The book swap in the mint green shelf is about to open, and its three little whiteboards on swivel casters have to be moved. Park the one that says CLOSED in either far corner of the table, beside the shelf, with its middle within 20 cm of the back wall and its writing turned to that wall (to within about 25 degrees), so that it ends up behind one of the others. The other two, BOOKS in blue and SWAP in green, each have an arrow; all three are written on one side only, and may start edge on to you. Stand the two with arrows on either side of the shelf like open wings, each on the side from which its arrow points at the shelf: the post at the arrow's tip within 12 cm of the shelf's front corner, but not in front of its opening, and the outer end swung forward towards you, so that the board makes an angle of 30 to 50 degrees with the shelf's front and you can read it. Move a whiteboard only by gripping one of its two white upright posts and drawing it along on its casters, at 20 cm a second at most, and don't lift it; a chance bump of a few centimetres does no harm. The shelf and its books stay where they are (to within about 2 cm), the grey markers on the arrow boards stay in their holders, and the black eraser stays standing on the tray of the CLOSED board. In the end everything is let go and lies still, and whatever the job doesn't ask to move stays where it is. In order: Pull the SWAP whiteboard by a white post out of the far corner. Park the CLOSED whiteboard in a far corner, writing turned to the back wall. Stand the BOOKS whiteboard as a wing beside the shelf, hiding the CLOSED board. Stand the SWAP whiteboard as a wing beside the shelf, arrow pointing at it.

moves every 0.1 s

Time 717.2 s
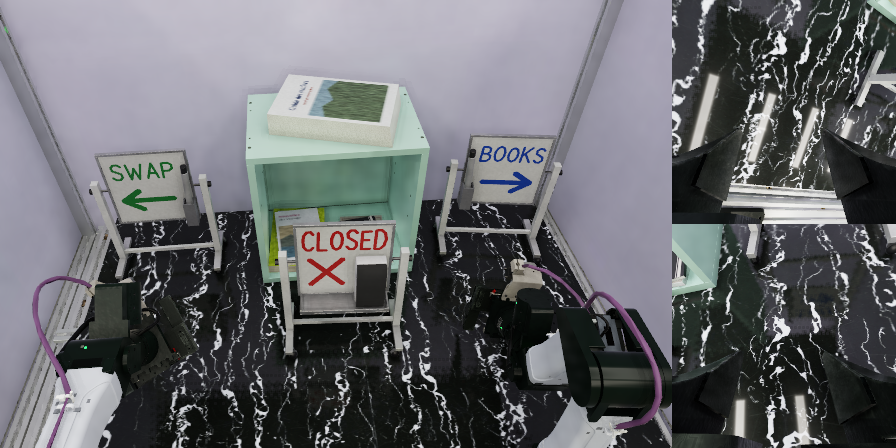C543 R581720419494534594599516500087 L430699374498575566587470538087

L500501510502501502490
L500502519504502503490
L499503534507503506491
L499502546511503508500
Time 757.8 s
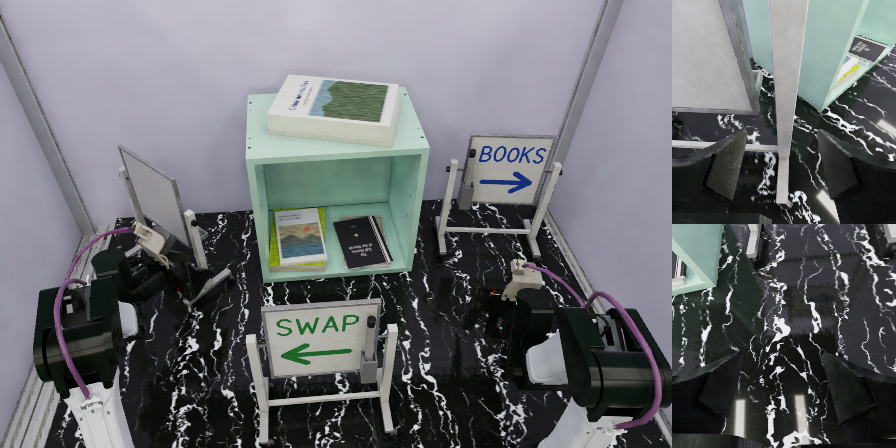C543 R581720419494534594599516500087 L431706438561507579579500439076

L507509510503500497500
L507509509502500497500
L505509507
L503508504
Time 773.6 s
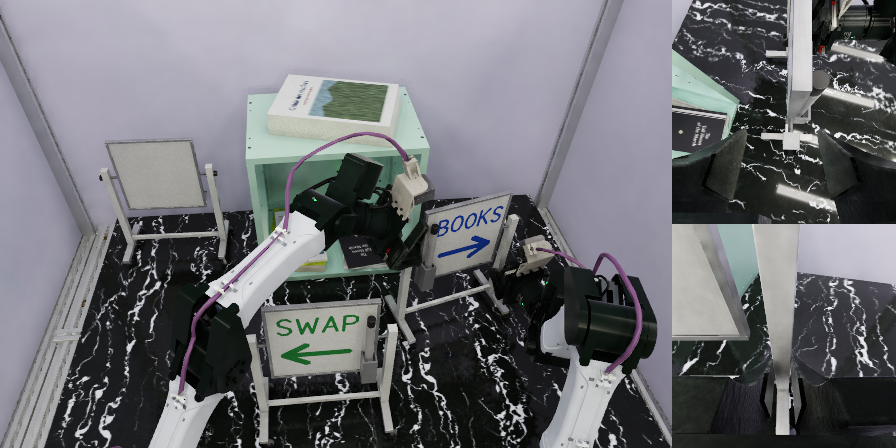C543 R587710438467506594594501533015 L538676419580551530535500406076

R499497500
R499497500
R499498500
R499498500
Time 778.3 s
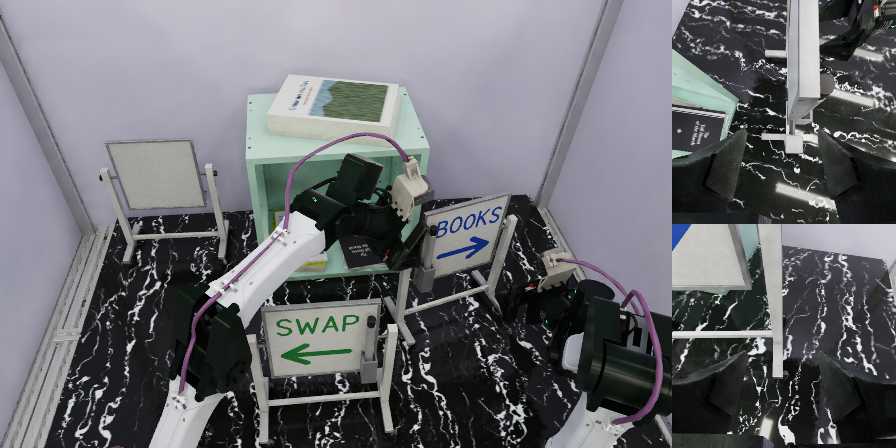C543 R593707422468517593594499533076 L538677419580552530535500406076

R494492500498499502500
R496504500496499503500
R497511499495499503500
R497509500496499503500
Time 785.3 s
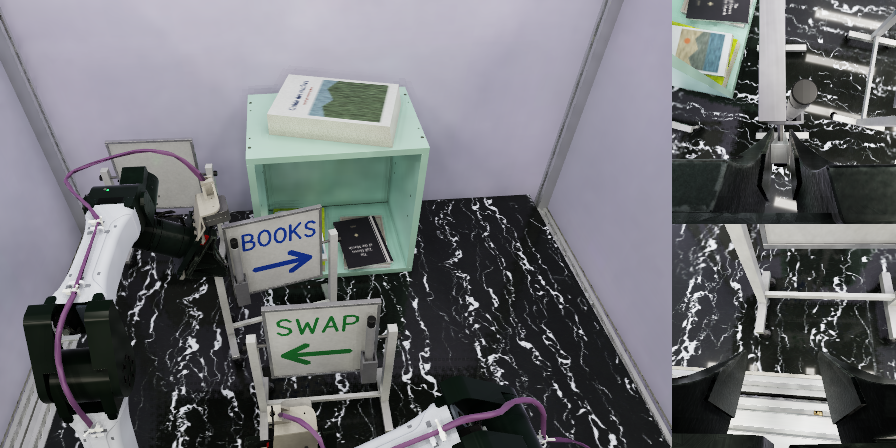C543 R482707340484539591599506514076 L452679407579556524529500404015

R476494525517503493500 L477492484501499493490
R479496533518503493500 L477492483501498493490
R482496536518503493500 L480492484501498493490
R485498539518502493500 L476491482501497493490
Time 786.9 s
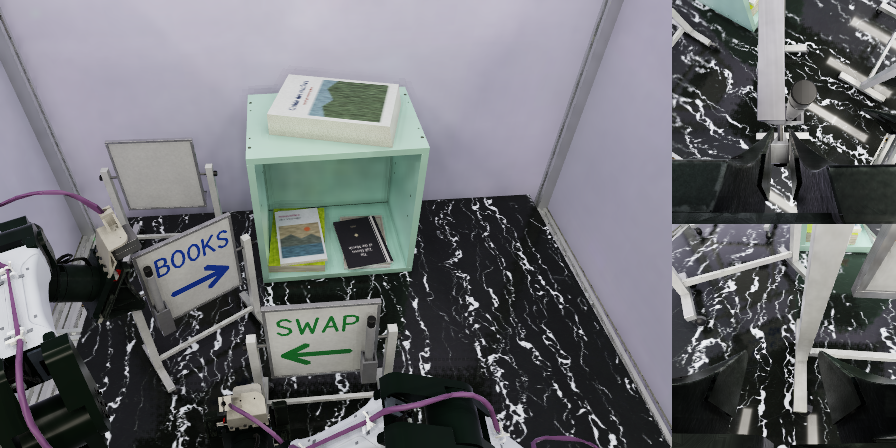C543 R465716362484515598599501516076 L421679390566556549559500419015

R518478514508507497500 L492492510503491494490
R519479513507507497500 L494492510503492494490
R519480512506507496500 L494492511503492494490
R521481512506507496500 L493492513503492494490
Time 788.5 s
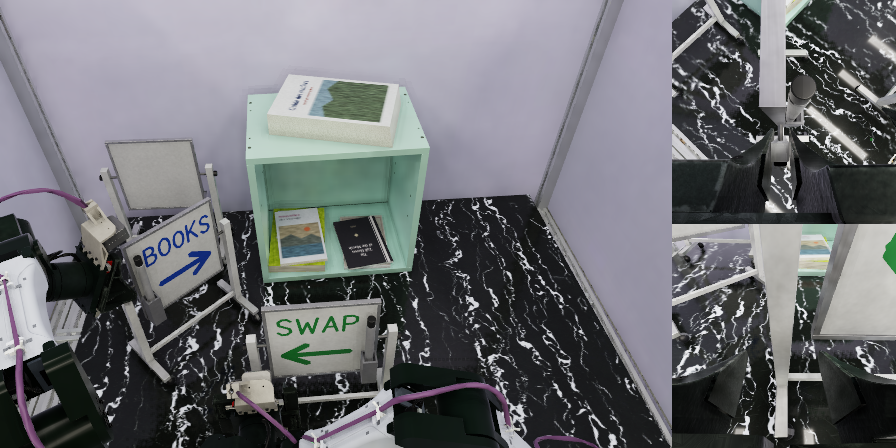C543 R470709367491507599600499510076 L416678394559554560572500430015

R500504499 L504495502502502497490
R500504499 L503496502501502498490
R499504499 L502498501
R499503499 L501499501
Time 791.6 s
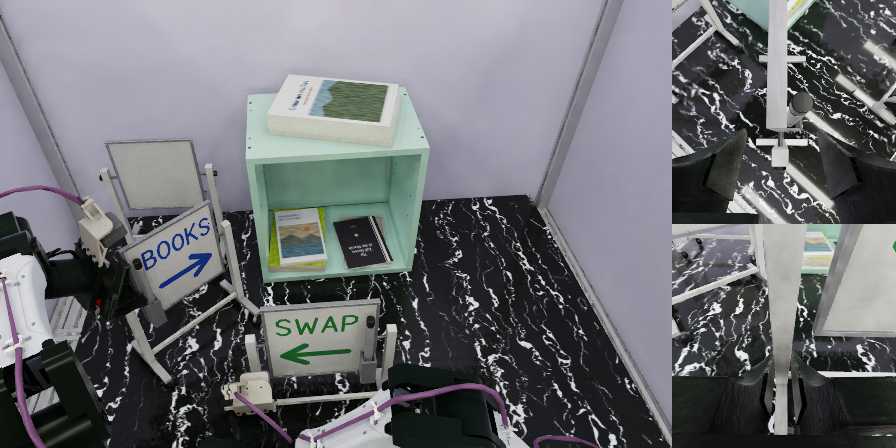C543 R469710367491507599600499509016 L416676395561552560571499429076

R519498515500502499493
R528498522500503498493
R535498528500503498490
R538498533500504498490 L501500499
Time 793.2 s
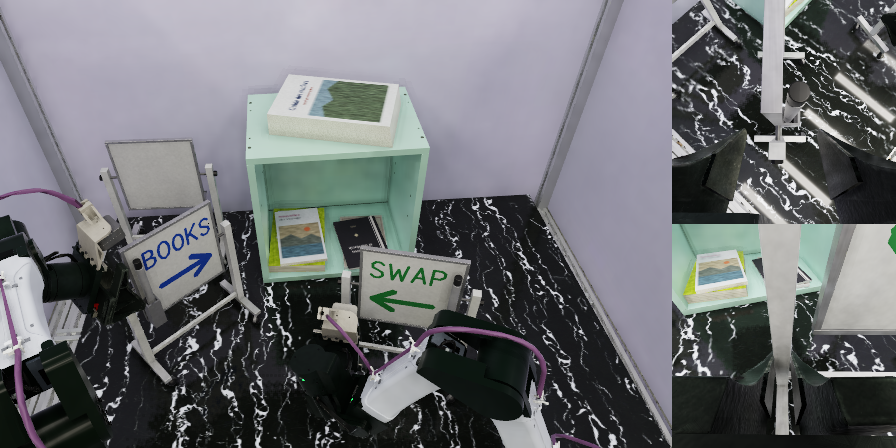C543 R509710401520506598598500480015 L416677393561552560571498430076

R539497527499506498490 L492489494
R539497527499506498490 L491487494
R539497527499505498490 L492488494
R538497526499505498490 L492487494
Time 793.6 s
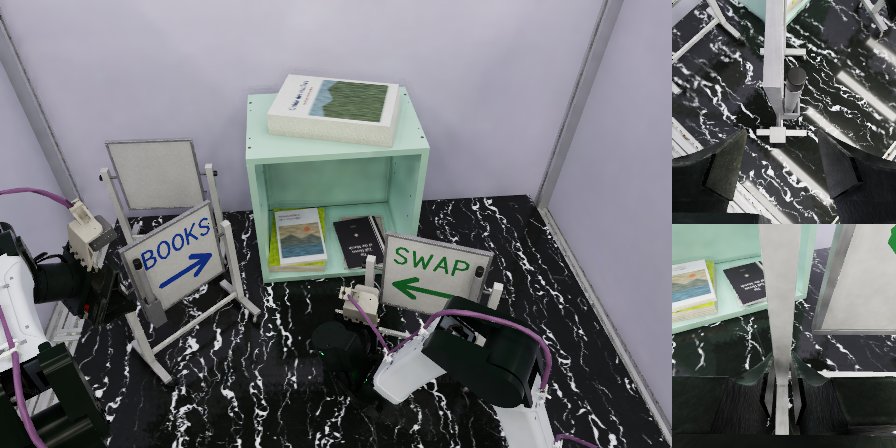C543 R520710410530506595595500470015 L413674391559553561571500430076

R538497526499505498490 L491487494
R538497526498505498490 L489486495501500498500
R538497526498505498490 L489487496501499497500
R537497527498505498490 L489485496502498497500
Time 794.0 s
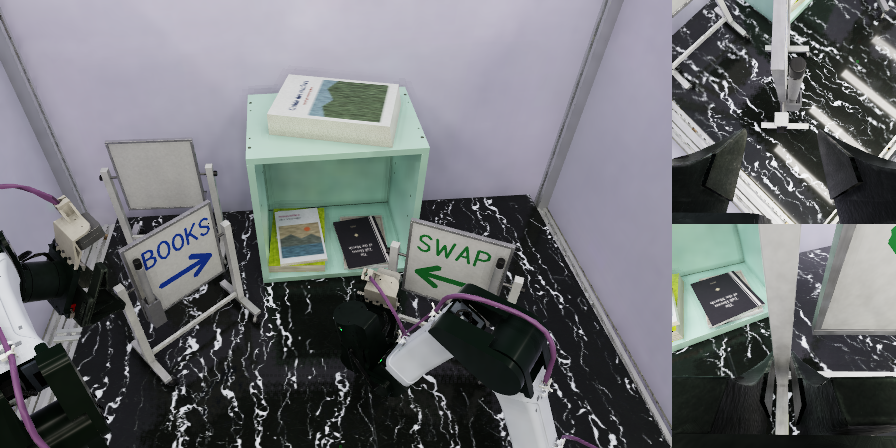C543 R532710419540506592592500460016 L410670388557554562573502431076

R536497527499505498490 L489483497502498497500
R534497528499504498490 L487480497503498498500
R532497530499504498490 L487478497503497498500
R531496532499504498490 L489482496503497497500
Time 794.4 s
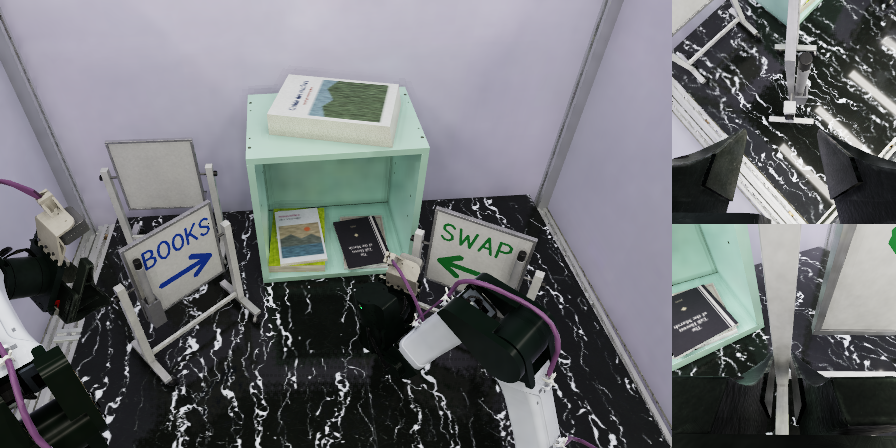C543 R544710427548507587588500452016 L405665386553553566575506434076

R529496534499504498490 L492486496503498497500
R526496533499503498490 L499497498501501495500
R521496530 L504503500500504495500
R517496525499500498490 L507507502500505494500
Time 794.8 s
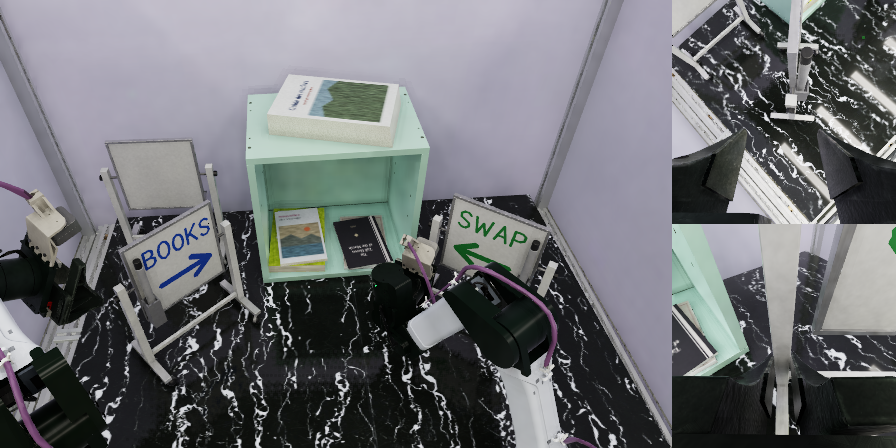C543 R553710436555507583584500445016 L404664385552553566576507435076

R509496517 L506507503500504494500
R506496515 L506508503499504494500
R505496514499498498490 L506509503498504493500
R506496515 L506509503498505493500
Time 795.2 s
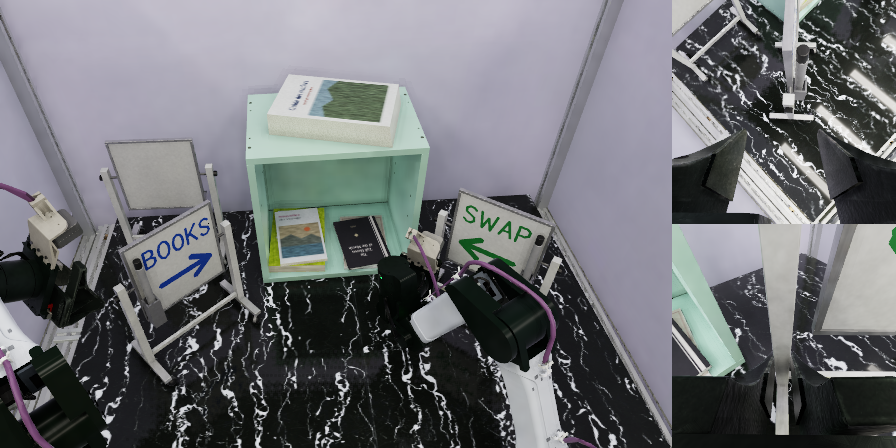C543 R556710439556507582583500444016 L404665384554554565574507433076

R507496515 L505509503498504493500
R506496513499498498490 L505508503498504493500
R506496511 L506506503499504493500
R506496511499499498490 L506505503499504493500
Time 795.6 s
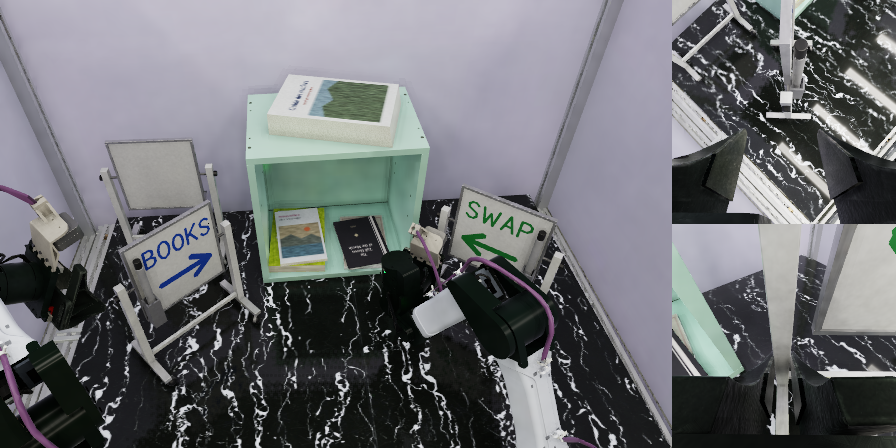C543 R558710442557507582582500443015 L405667384556554563573504432076

R507496511 L506505503499504493500
R505496509 L506504503499503494500
R504497507 L505502504500502494500
R502497505 L505501504500502494500
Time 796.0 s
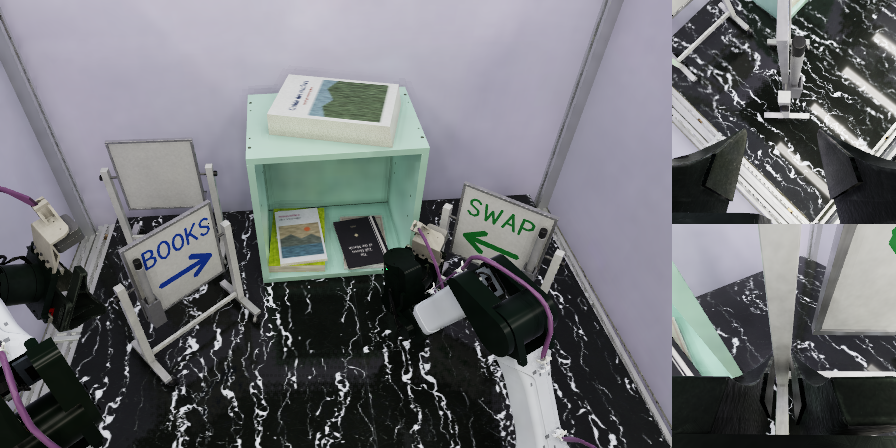C543 R559710443557507582582500443015 L405667384557554562572503431076

R502497504 L505501504500502494500
R502497504 L505501504500502494500
R502497504 L504501504500501495500
R501497504 L503499503500501497500
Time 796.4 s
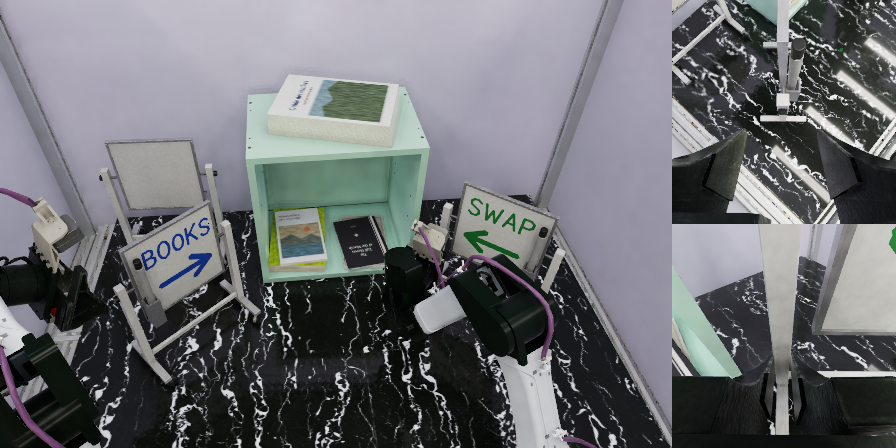C543 R559710444557507582582500443015 L406668385560552561571500430076

R501497503 L501497501
R500497501 L501497500
R499497500 L499498500
R499497500 L499498501
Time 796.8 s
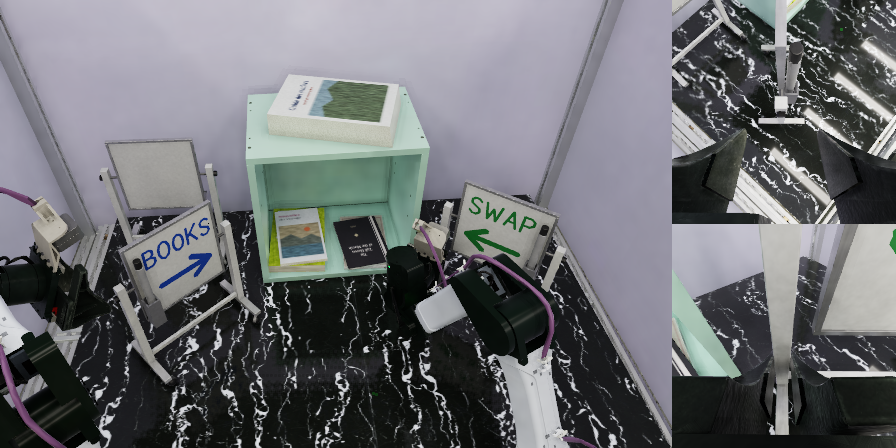C543 R559710445556507583583499444016 L407668385561551560571499429076

R499497499 L498499500
R500497499
R500497499
R500497499
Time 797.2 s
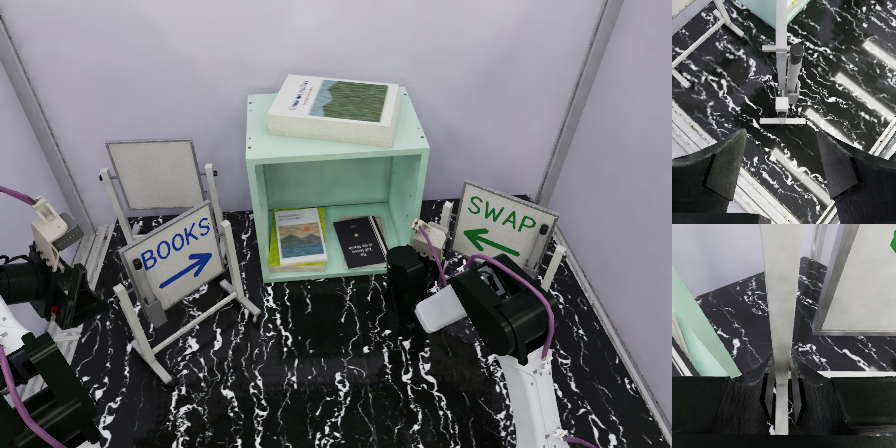C543 R559710445555507583583499445016 L406667385561551561571500429076

R500497499
R500497499
R500497499
R501497499
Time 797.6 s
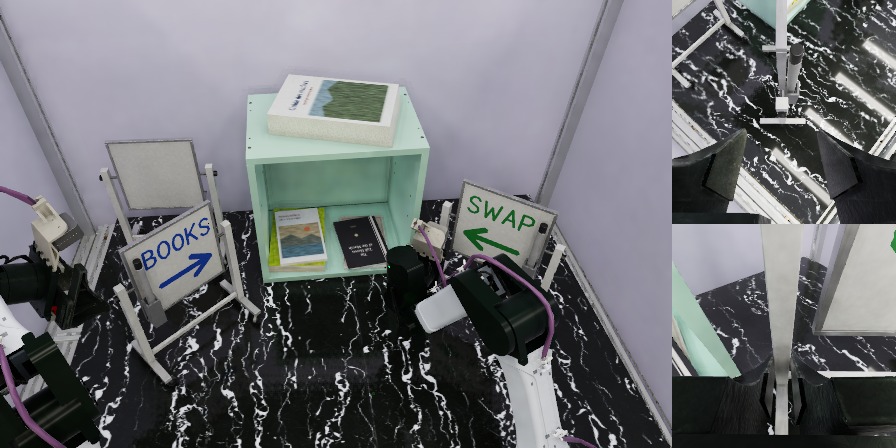C543 R559710445555507583583498445016 L406667385561551561571500429076

R501498499
R501498499
R501498500
R501498500
R501498500500502500540
R501498499500502501540
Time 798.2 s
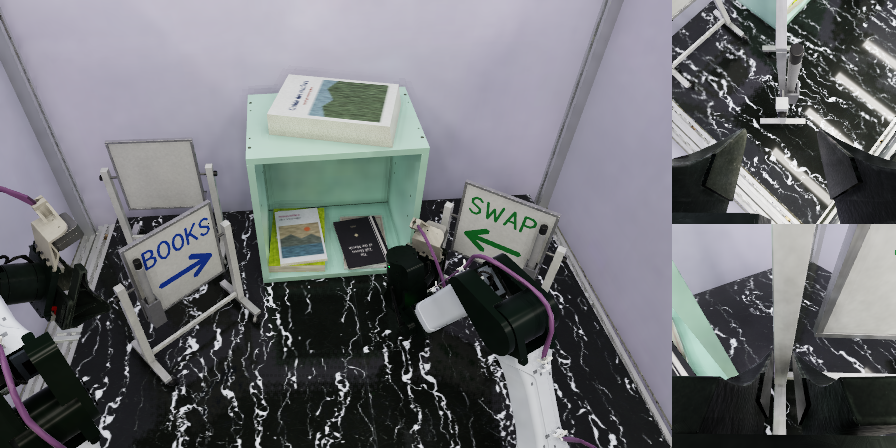C543 R560709445556507582583495444036 L406667385561551561571500429076

R500499500501501502540
R499504499501499504525
R498506499501499504521
R498506499501498504512
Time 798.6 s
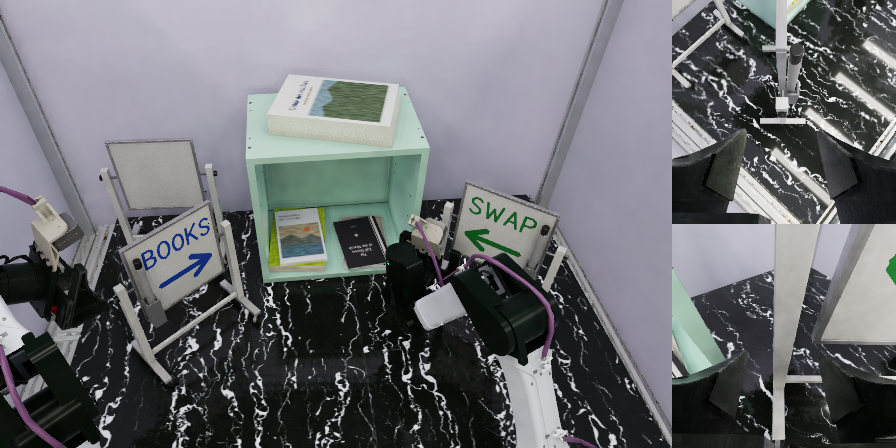C543 R560708445558506581582494442076 L406667385561551561571500429076

R497505499501498504500
R498504499501499504500
R498504499501498503500
R499502499
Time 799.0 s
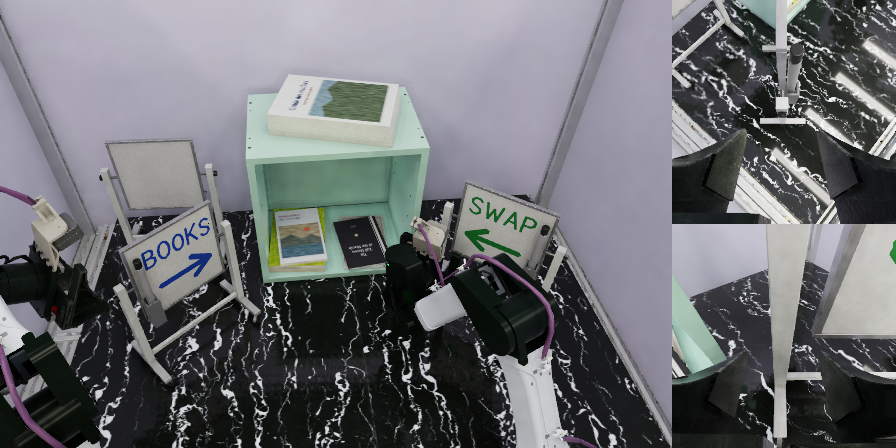C543 R560710444557508582582496443076 L406668385561551561571500429076

R499499499
R498496500
R497493499
R497493497500500501500
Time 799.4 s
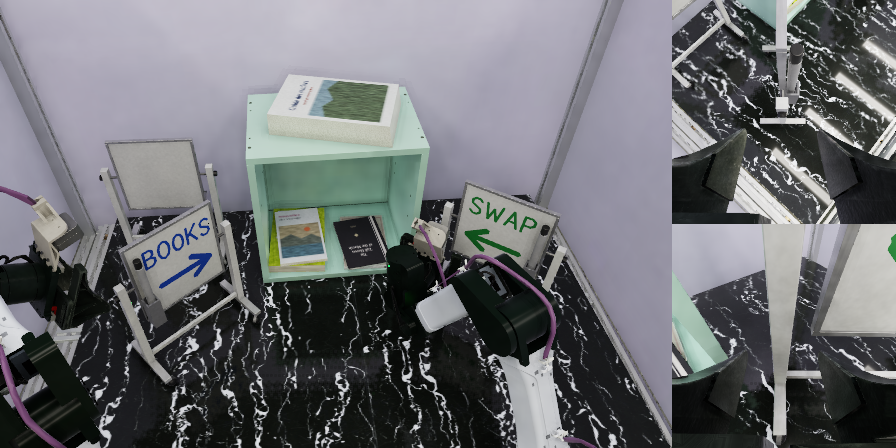C543 R560709444556508582583498444076 L406668385561551561571500429076

R494495492498500501500
R491496487496500502500
R486499480494501502500
R485502474492501502500
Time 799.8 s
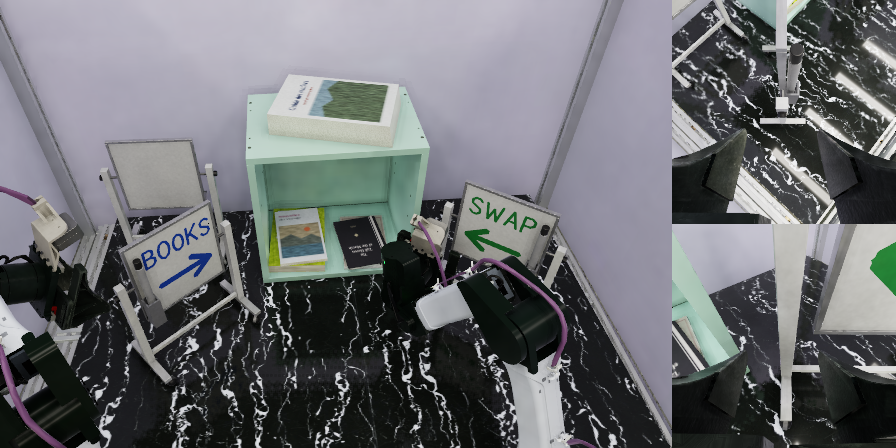C543 R556705441554511584584501446076 L406668385561551561571500429076

R484505468490503502500
R486506466489503502500
R491507469490505501500
R494504474492505501500
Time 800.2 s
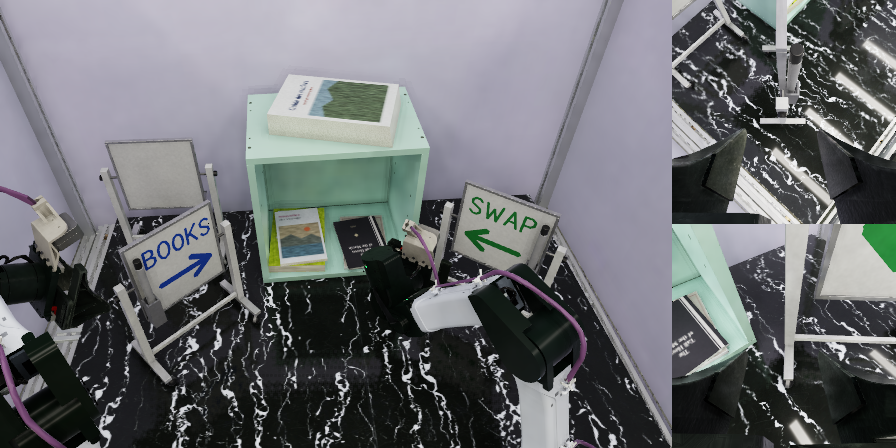C543 R549706432551521583585500447076 L406668385561551561571500429076

R496500480494505500500
R497497483495505499500
R498494486496505499500
R499493488498505499500
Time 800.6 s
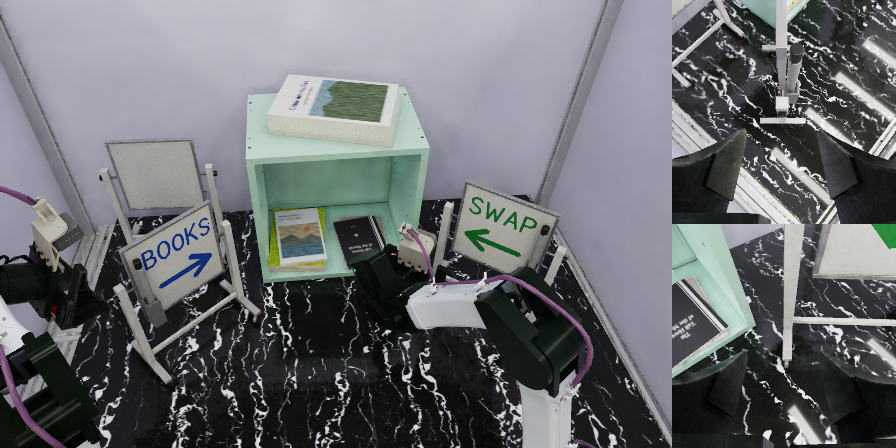C543 R547707428551527581585500447076 L406668385561551561571500429076

R500493490498505498500
R501493490499504498500
R499491492499504497500
R500490493500504497500
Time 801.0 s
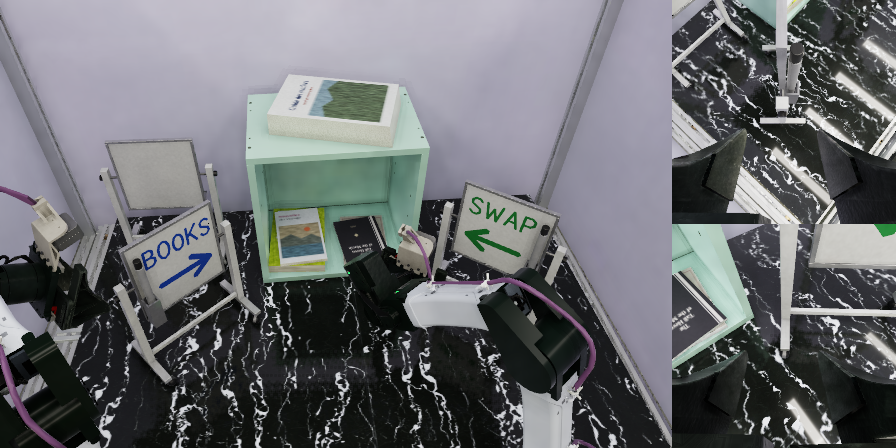C543 R545707425552530580584499446076 L406668385561551561571500429076

R500490496501504497500
R502491498501504497500
R504492499502504496500
R504491500502503496500
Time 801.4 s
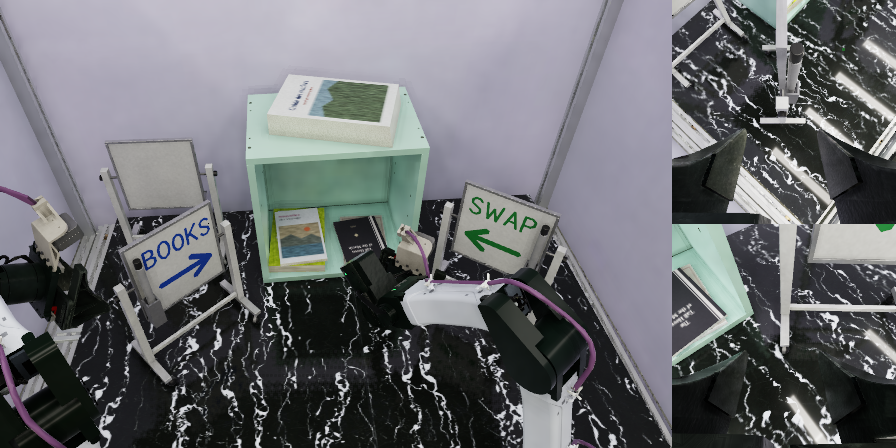C543 R545707424552532579584499446076 L406668385561551561571500429076

R504491501502503496500
R504490501502503496500
R503491501502503496500
R502493501502502497500
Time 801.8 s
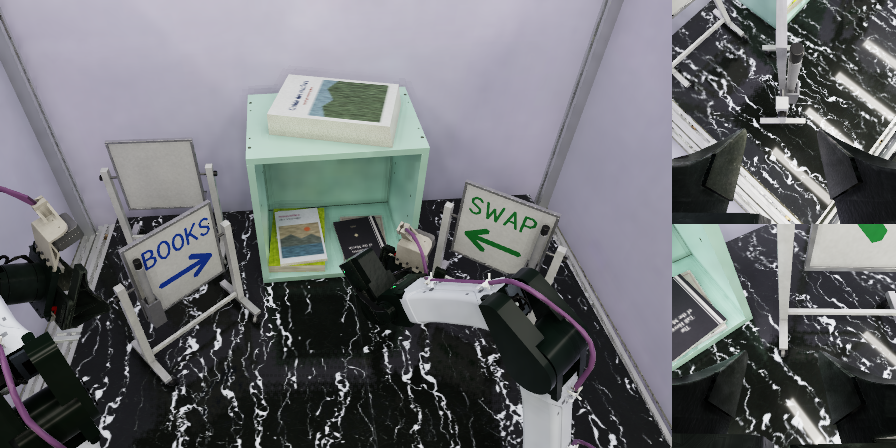C543 R545704424554529579583498444076 L406668385561551561571500429076

R502498500
R501502500
R501503500
R500503500
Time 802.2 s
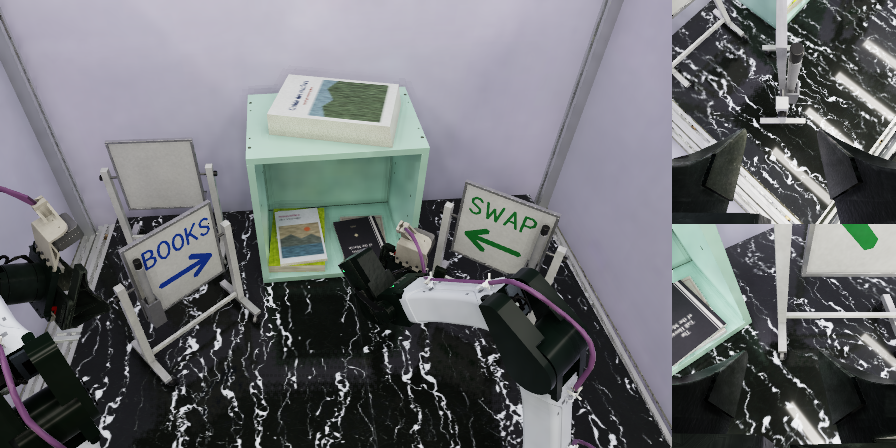C543 R546703424555528579582498443076 L406668385561551561571500429076

R500504500
R500504500
R500504500
R500503500
R500503500
R500503500
R499503500
R499503500
R499503500
R499503500
R500503500
R500503500
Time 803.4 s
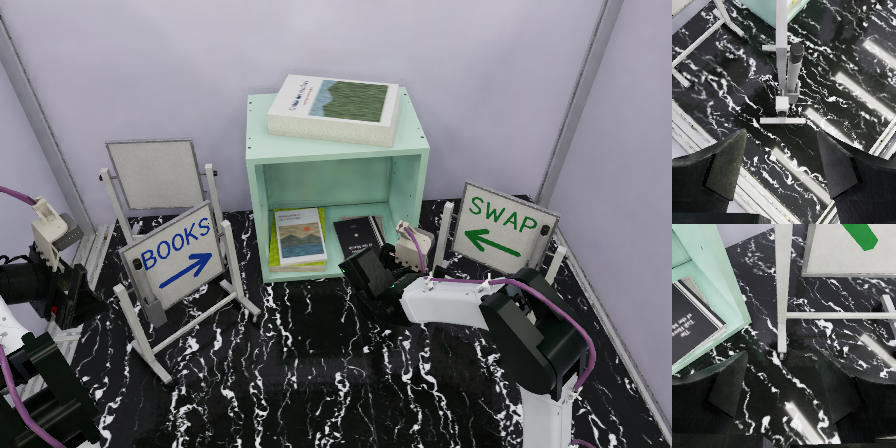C543 R546703424555528579582498443076 L406668385561551561571500429076

R500503500
R500503500
R500503499
R500503499
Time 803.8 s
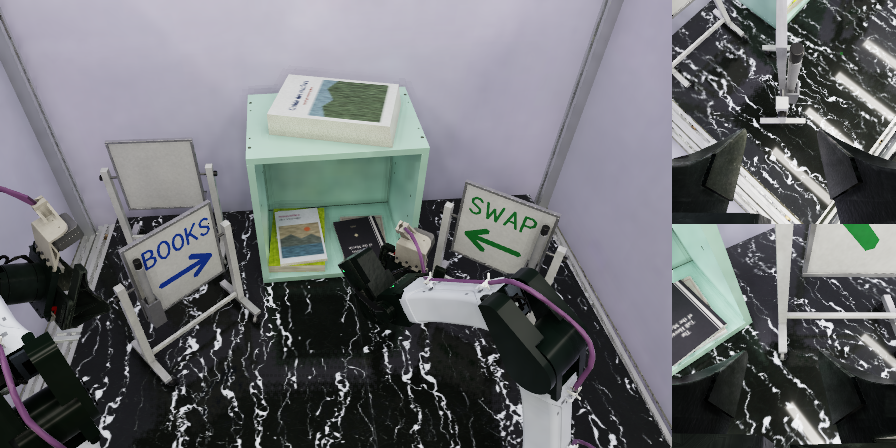C543 R546703424555528579582498443076 L406668385561551561571500429076

done
